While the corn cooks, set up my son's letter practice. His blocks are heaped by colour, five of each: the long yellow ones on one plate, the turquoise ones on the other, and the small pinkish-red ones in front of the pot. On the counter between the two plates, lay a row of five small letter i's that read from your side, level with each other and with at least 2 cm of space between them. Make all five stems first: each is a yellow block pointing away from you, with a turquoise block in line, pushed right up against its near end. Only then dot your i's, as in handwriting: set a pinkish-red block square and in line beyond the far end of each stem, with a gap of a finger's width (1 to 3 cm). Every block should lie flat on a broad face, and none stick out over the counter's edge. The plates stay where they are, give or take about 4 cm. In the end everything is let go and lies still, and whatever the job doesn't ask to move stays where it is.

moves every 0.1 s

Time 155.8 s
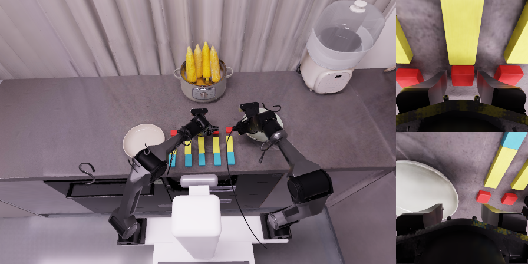C556 R545705390494588547401501484060 L494726401498591542400499496043

L495508503500500503500
L495508503500500503500
L495508503500500503500
L495508503500500503500
L495493503
L496479503501500502500
L483462502502502499500
L471451501503504497500
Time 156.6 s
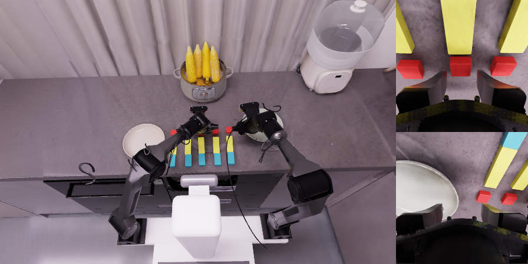C556 R545705390494588547401501484060 L492720401498590543400500497043

L450454499503506497500
L434464497501507499500
L427478492500508501517
L427485488500509501517
L431490481501509501509
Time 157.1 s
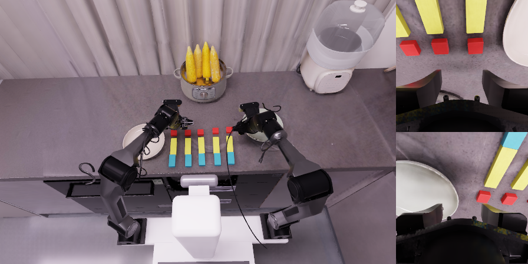C556 R545705390494588547401501484060 L464705396502590544400500505059

L434493476502509501500
L447497477503508501500
L459501481503506500500
L480504491502504499500
L494506499
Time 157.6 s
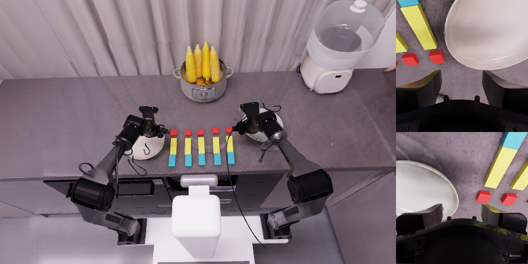C556 R545705390494588547401501484060 L444701386504588547401498513059

L502507505
L504508506
L505508506
L505508506
L504508506
L504507506
L504507506
L504507506
L504507506
L505507506
L505508506
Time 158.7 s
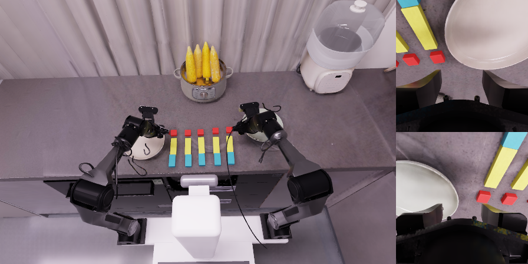C556 R545705390494588547401501484060 L444701386505588547401498513059

L504507506
L503507505
L503508505
L503508505
L503508505
L503508505
L503508505
L502507504
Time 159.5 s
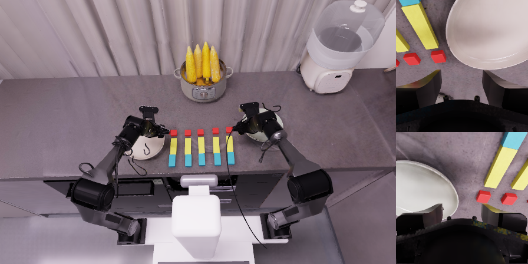C556 R545705390494588547401501484060 L445702386506588547401499514059

L501505503
L501502502
hold
hold
hold
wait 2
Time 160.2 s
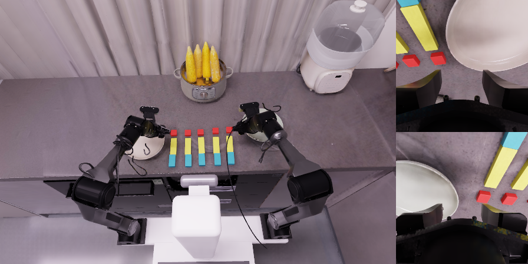C556 R546705390494588547401501484060 L445703387506588546401499514059

hold
hold
hold
hold
hold
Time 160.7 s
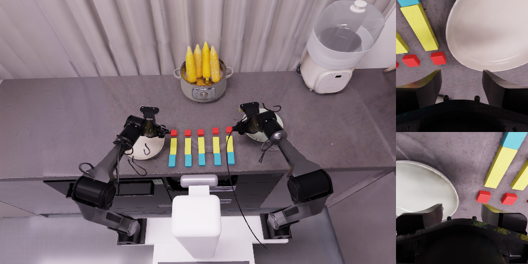C556 R546705390494588547401501484060 L445703387506588546401499514059

hold
hold
hold
hold
hold
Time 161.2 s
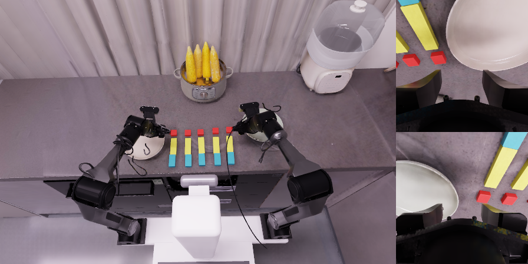C556 R546705390494588547401501484060 L445703387506588547401499514059

hold
hold
hold
hold
hold
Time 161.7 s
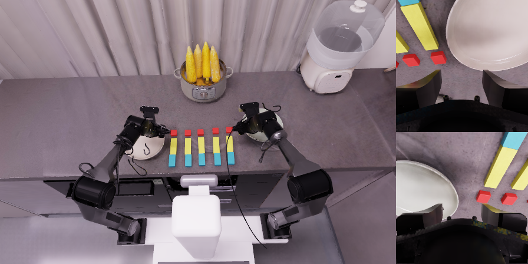C556 R546705390494588547401501484060 L445703387506588547401499514059

done
